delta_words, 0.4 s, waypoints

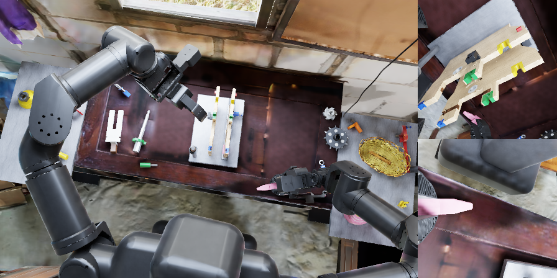R 232 1346 98, -49 87 -6, -16 -3 99, 19. L -43 1122 296, 41 87 -26, 67 -48 -56, 94. Camera 1376, 0 98 19, 100 0 0

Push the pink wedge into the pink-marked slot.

R left 6 up 40 away 10 cw 2 close 19 L left 5 down 23 near 70 tipaway 20 ccw 5 tipright 7
